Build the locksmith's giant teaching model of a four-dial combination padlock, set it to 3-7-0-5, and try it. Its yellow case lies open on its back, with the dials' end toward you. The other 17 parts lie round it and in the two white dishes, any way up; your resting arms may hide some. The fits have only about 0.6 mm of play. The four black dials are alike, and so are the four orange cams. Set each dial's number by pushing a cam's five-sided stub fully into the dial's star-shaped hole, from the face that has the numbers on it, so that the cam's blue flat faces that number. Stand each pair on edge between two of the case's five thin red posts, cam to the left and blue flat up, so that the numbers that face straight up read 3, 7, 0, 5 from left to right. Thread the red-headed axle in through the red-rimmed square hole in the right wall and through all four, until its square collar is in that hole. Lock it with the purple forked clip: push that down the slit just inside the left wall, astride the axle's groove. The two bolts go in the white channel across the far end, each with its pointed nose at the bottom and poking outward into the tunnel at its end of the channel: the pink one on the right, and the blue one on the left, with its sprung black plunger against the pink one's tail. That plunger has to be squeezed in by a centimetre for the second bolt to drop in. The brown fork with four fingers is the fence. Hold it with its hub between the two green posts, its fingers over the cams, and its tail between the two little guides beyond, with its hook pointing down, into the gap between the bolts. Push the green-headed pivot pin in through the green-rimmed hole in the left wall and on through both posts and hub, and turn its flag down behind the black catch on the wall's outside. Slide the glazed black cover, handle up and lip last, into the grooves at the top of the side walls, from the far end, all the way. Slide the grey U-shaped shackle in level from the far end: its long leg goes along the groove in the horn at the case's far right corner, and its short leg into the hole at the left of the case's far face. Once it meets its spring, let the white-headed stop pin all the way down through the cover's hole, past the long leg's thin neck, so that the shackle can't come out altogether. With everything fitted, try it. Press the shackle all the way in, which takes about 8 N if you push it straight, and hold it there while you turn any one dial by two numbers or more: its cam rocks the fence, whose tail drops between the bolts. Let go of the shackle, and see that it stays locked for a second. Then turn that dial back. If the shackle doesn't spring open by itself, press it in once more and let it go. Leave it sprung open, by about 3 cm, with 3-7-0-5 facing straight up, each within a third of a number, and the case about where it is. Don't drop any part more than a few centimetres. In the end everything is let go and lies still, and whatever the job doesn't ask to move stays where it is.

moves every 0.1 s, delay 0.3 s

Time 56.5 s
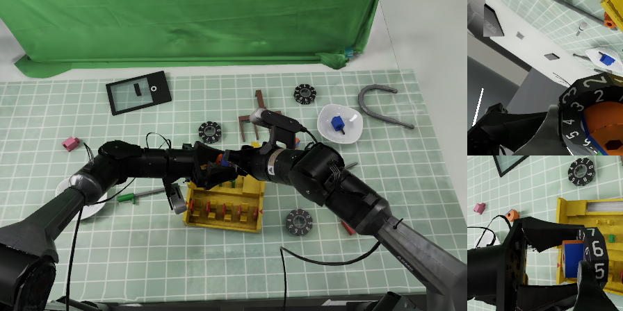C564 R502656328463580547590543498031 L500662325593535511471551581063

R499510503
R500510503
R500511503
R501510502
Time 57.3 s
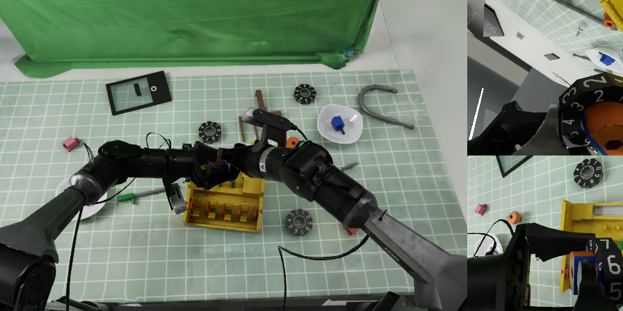C564 R499659331462580547590543500031 L500662325593535511471551581063

R503505499
R503504499499500499470
R502502500499500500470
R501501500499500500484
R500500500500500500485
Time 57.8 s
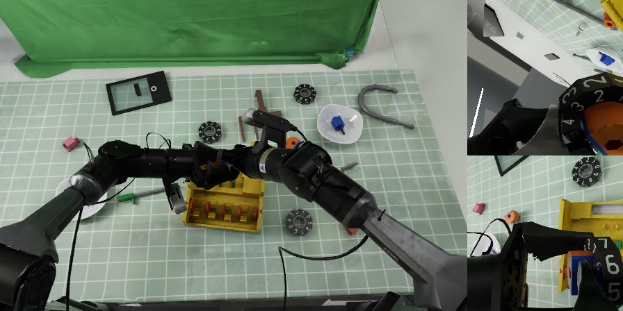C564 R500660331463580546590543499017 L500662325593535511471551581064

R500501500500500500485
R500501500500500500485
hold
hold
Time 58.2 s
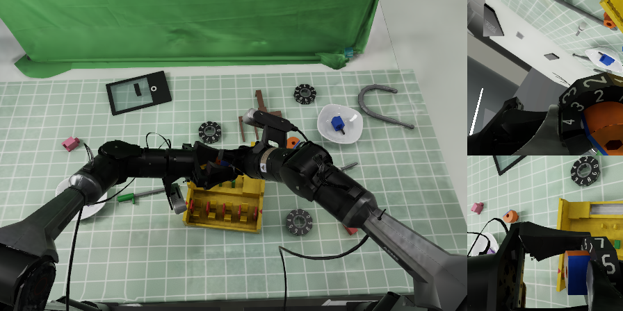C564 R500660331462580546590543500016 L500662325593535512471551581064

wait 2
L500501500
L499501501
L499501501500500500514
L499501501500500500514
L499501500500500500512
R500497500
R500496501 L499502501
R500496501 L499502501
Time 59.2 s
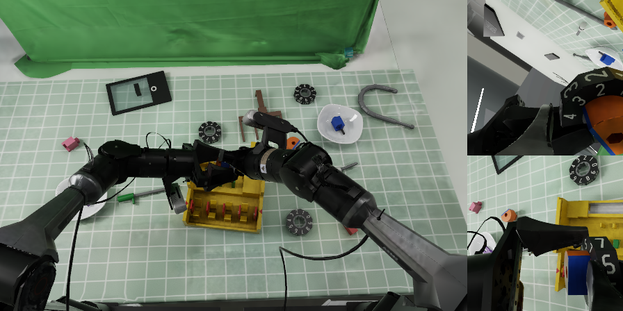C564 R500661330463581546591542499016 L500662325593535511471551581076

R500496501 L491498499
R500496501 L483495498
R500497501 L484495497
R500497501 L483497497
R500497500 L483500496
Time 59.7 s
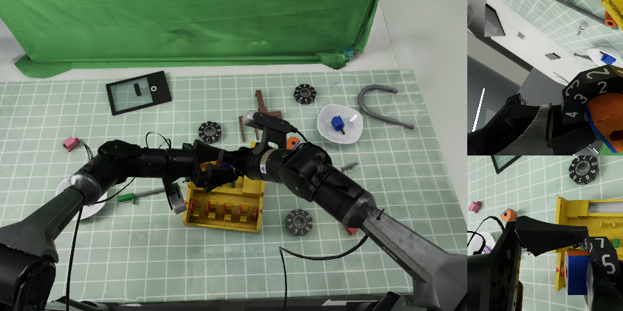C564 R500661330463581546591542499016 L499661325593534511472550582076

R500497500 L483500496
L485501496
L487501496
L488502496
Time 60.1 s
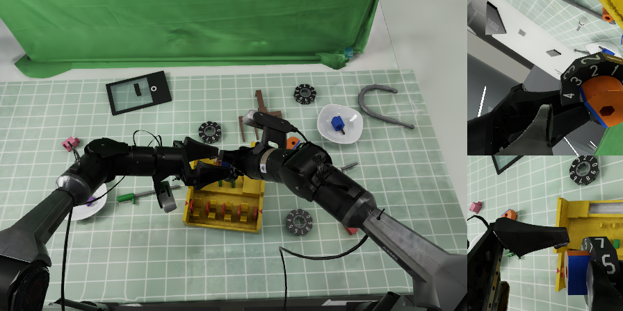C564 R500661330463581546591542499016 L494659325593534512472550582076

L488502496
L488502497
L490502497
L493503497
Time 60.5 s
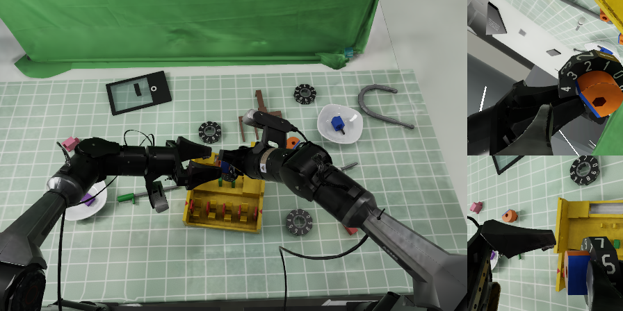C564 R500661330463581546591542499016 L491657324593534511472550582076

L496504497
L496504498
L496505498
L497504499
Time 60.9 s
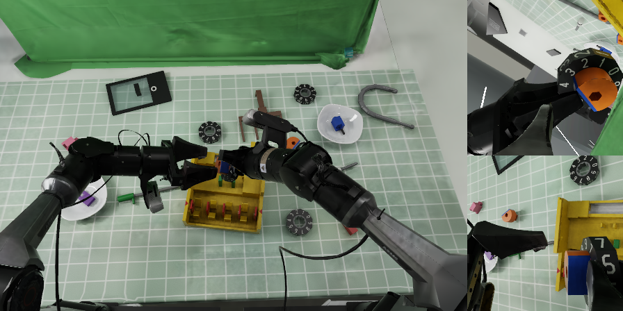C564 R500661330463581546591542499016 L490657324593534511472550582076

L499502499
hold
hold
hold
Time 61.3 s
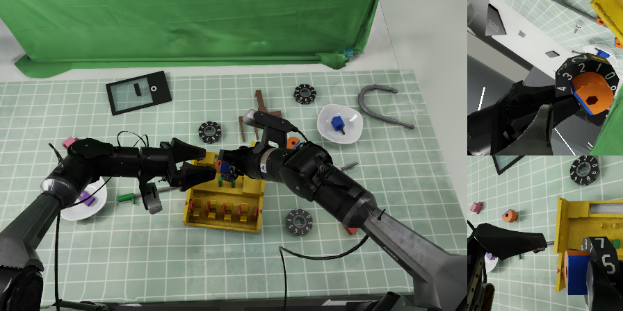C564 R500661330462581546590543499016 L489658323593535511471551581076

R502509497497500496490 L496503500504501504500
R505518493495501491490 L493506499508502507500
R509531489492501485490 L489509499514504510500
R512541487490501481490 L486512499518505512500
R514547487488501478490 L484513500520505514500
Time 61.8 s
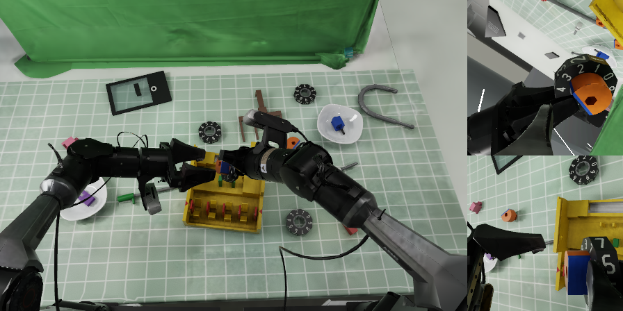C564 R501661329464582545591541498016 L488658322592537511471549582076

R515548486488501477490 L482514500521506515500
R516548486488501477490 L482513501521506515500
R517546486488501477490 L481513501521507516500
R515541488490501480490 L481512502520507516500
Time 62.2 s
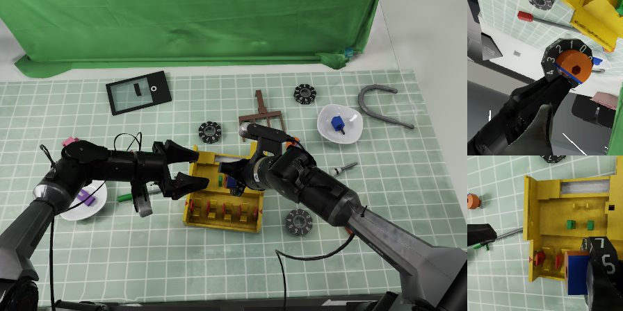C564 R504674324482592534597521493016 L484662321588547512472528592076

R514535490491501482490 L480512502520508516500
R510524494495500488490 L479511503520508516500
R507514497497500492490 L479511503520509516500
R504508499499500495490 L478510503520509516500
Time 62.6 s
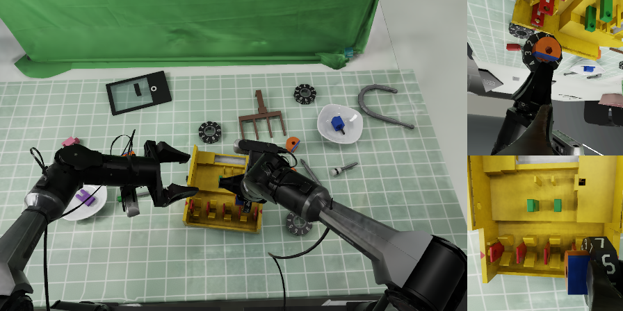C564 R509687320502597523600500491016 L478666319580557516478504598076

R504506499499499496490 L478510503520509516500
R503506500499499497490 L477509504519509517500
R504506500499499497490 L477508504519510517500
R503506500499500497490 L477507505519510517500
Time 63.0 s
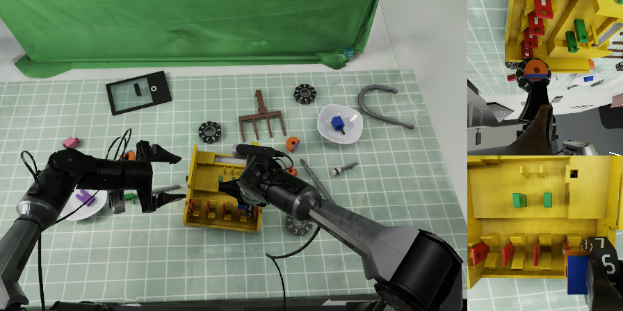C564 R509688319505598521599497490016 L472669318573565519488484598076

R502504499 L476506505519510518500
R501502499 L476506505518511518500
L476505505518511518500
L475504506517511518500
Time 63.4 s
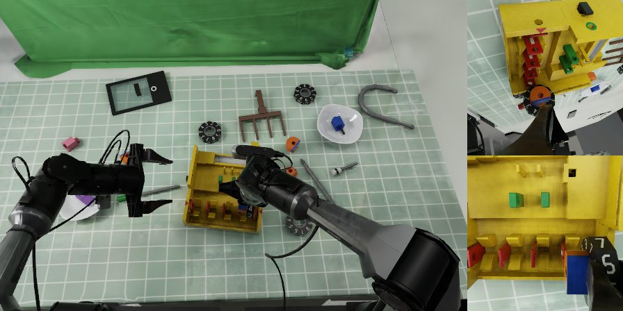C564 R510690319508598520599494490016 L465673318563574524506464593076

L475503506517511518500
L475502506517511519500
L475502506517512519500
L474501506516512520500
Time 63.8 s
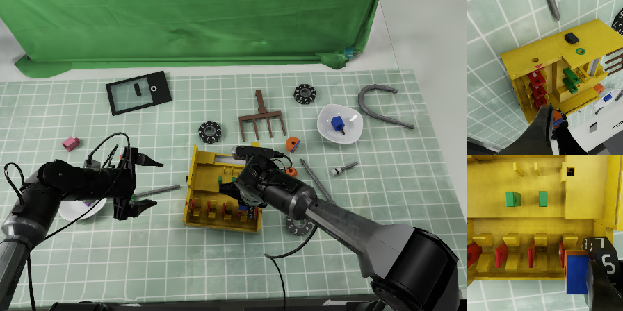C564 R510690319508598520599494491016 L458675317553579529523453585076

L474500506516512520500
L474498506515512520500
L474497507515513520500
L474497507514513520500
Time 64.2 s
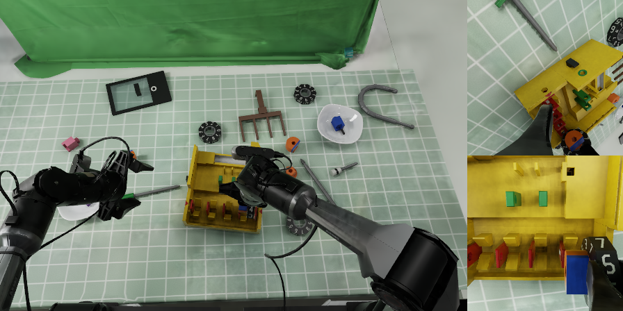C564 R510690319508598520599494491016 L449676317540584536546447572076

L474496506514513521500
L475495506514513521500
L475494506513513521500
L475493506513513522500
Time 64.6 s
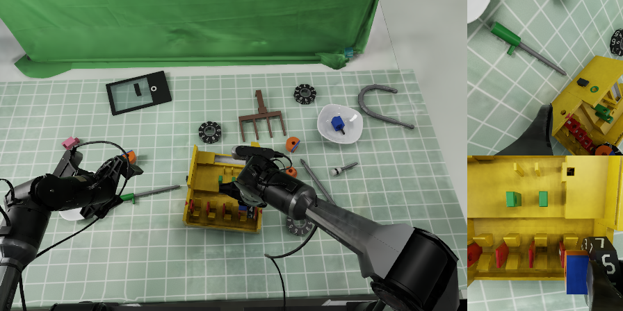C564 R510690319508598520599494491016 L442677318530586541563449559076

L475492506512513522500
L475491506512513522500
L475490506511513522500
L475489506511513523500
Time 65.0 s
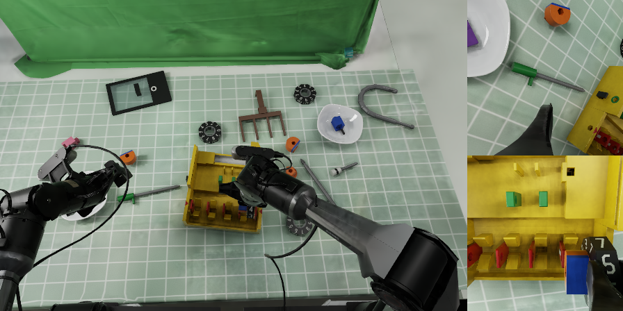C564 R510690319508598520599494491016 L433676318516586549582461541076

L477489506510512522500
L483491506508509516500
L486491506507508514500
L488491505506507513500
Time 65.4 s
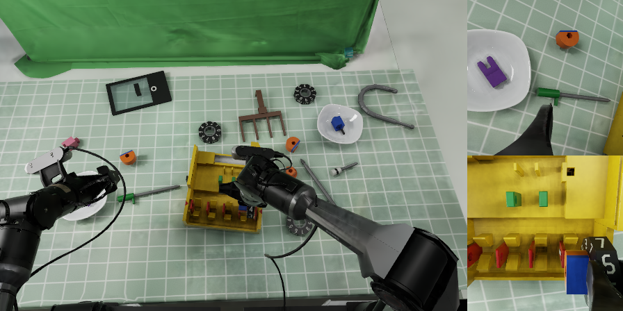C564 R510690319508598520599494491016 L426674318506584554593475528076

L488491505506507512500
L489491505506506512500
L490491505506506511500
L490491506506506511500
